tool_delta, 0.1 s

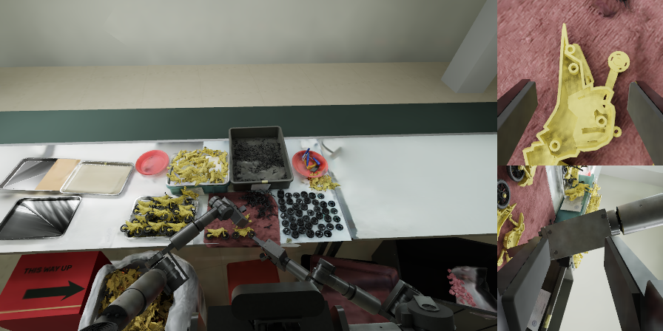R 47 1063 558, -72 18 67, -27 -96 -3, 28. L -14 1180 750, 40 87 30, 59 0 -81, 48. Camera 1214, 1 72 69, 100 -1 0

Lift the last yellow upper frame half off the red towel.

R500500500500500500501 L498500507496500506499
